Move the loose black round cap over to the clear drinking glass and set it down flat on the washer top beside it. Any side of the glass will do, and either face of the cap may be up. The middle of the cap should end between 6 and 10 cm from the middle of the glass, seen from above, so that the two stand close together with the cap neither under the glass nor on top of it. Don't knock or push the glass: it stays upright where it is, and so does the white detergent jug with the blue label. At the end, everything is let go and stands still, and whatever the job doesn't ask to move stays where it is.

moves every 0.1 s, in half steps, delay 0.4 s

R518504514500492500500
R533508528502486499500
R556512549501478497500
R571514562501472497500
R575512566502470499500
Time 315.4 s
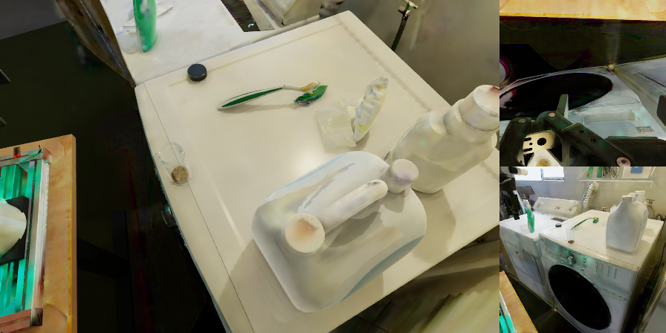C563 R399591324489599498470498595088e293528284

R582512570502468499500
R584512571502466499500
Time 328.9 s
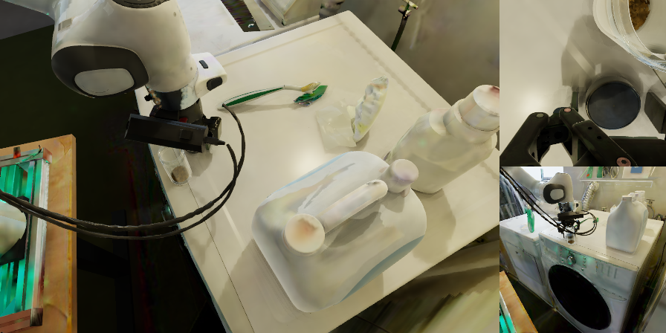C563 R467637336499600500402499522068e363520306

R497490499
R497492499
R497496499
R495478498498500501505
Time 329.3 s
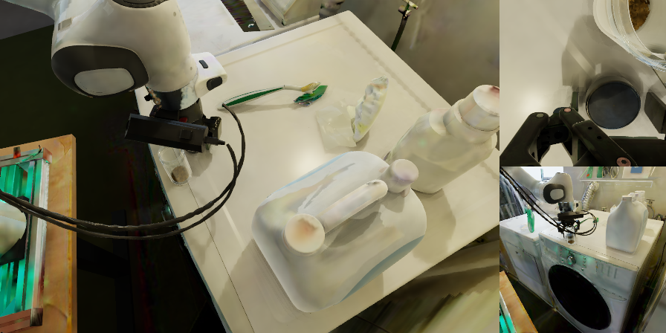C563 R467637336499600500402499522068e363520306

R495460498499500503505
R497424504499500503509
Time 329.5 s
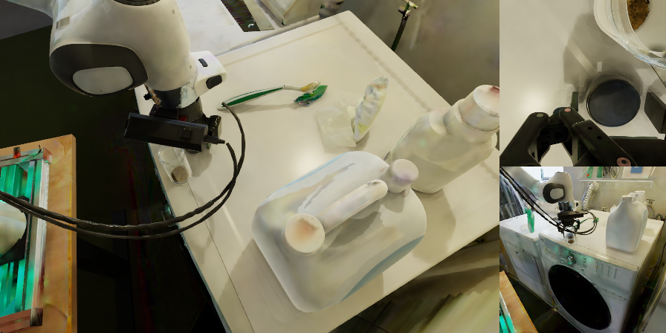C563 R467636336500600500402500522068e363520305

R501392511498500501505
R507376523500500500508
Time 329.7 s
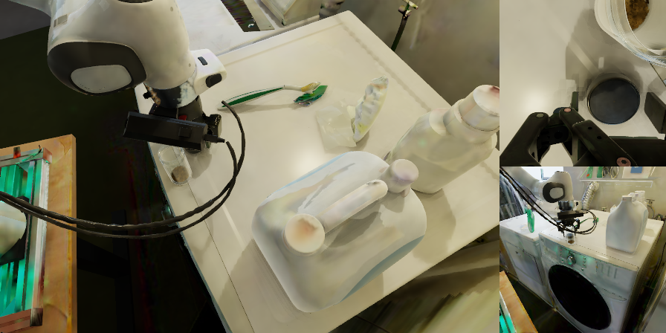C563 R467635336500600500402500522069e362520305

R509374533498500501505
R508398536498502501510
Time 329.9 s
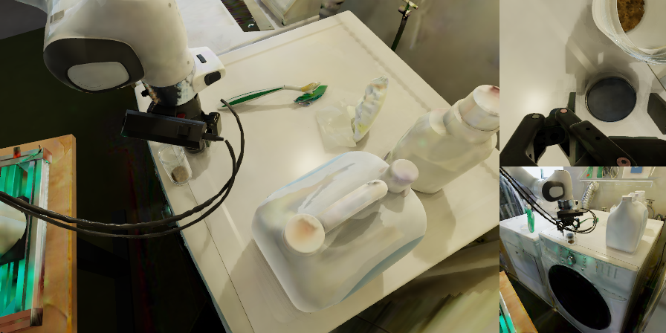C563 R467633336500600500402500522074e361519305

R508424536498502501505
R508462527
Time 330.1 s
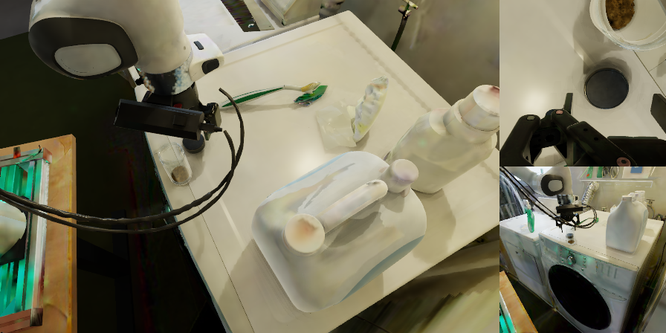C563 R467625337500600500402500521079e358518304

R507486519
R506500513497504504500
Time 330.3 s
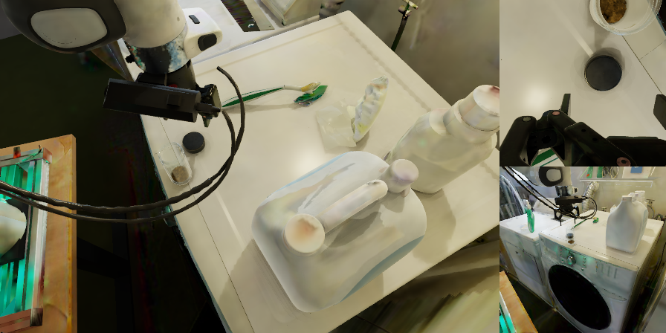C563 R467616338501600501402500521083e356517303

R505504511497504504500
R505504511497504504500
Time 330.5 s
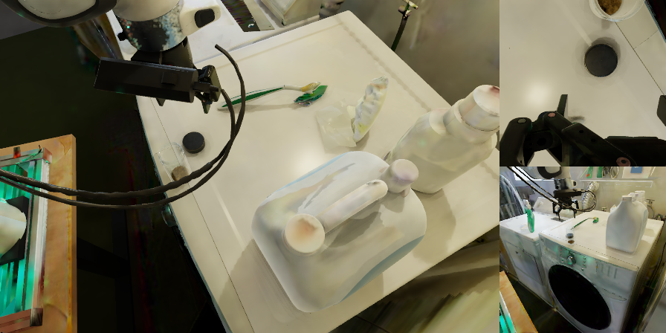C563 R468609340501600501402501520088e354517303

R507504510
R508504507
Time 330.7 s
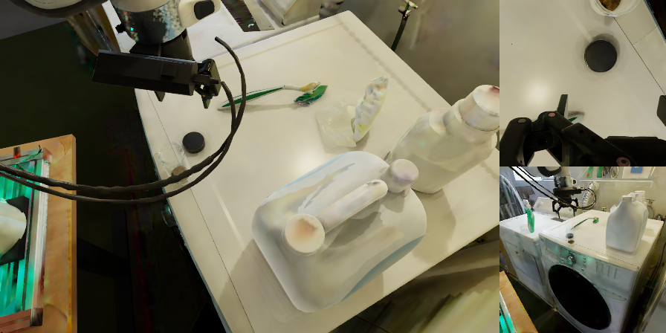C563 R468608341501600501402501520088e354517303

R508504503
R506502499
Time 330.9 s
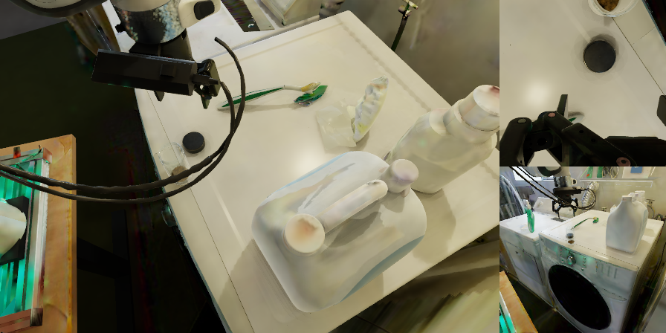C563 R467608341500600501402500521088e354517303

R503500496
R500498496
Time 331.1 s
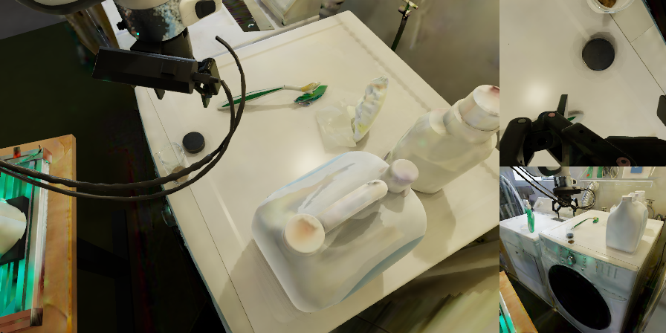C563 R467608342500600501402500522088e355517303

R498498496
R496498497
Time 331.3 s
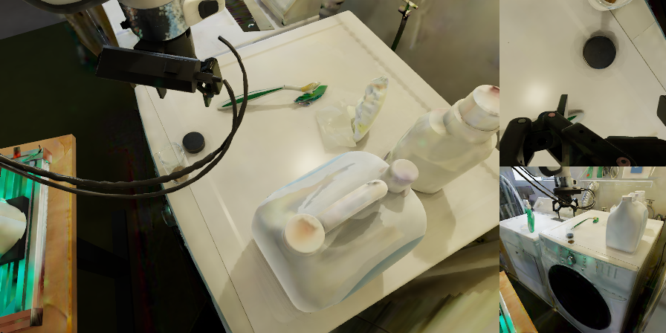C563 R468608342499600501402499522088e356518304

R496498497
hold
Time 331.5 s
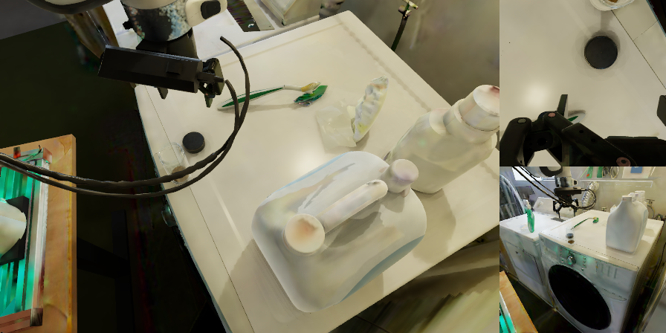C563 R469609342499600500402499522088e357518304

hold
hold
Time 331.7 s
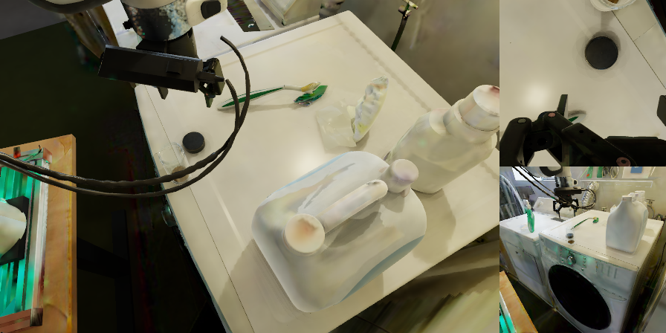C563 R469608342499600500402499522088e357518304

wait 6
R497502499
R497504499
R497504499
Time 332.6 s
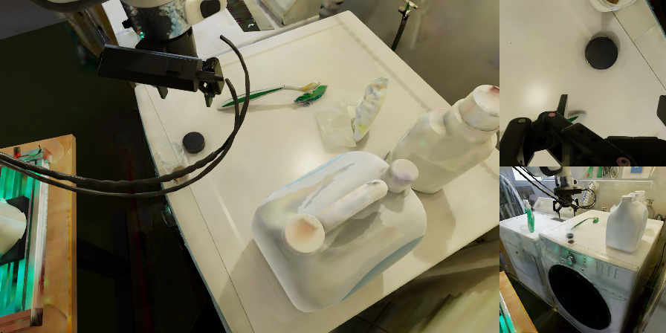C563 R469608342499600500402499522088e356518304

hold
hold
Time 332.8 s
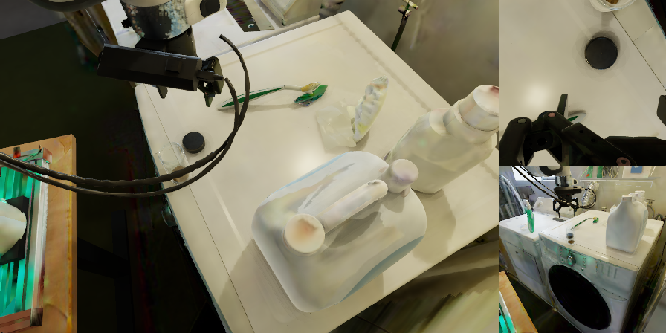C563 R468608342499600500402499522088e356518304

hold
hold
hold
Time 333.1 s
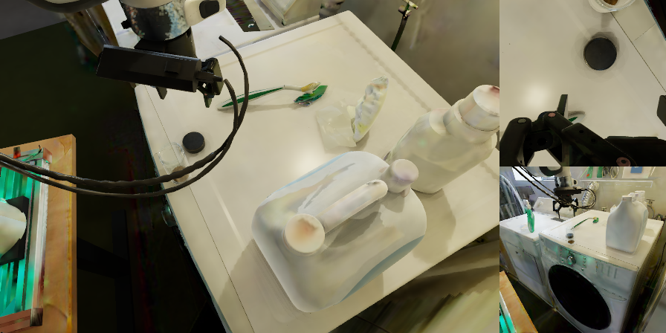C563 R468608342499600500402499522088e356518304

hold
hold
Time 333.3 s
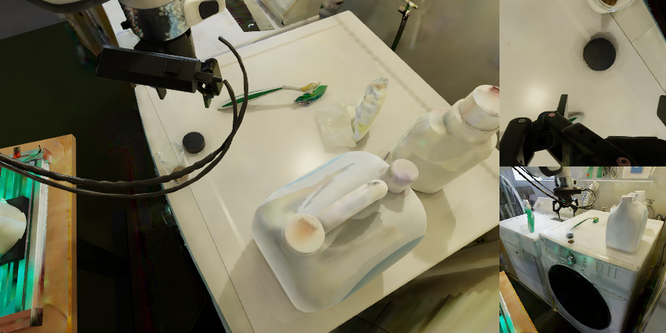C563 R468608342499600500402499522088e356518304

hold
hold
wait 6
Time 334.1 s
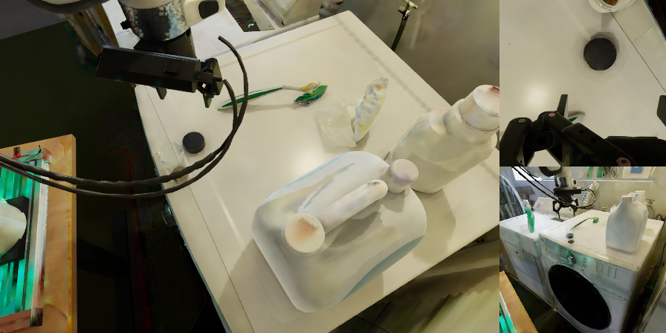C563 R468608342499600500402499522088e356518304

done
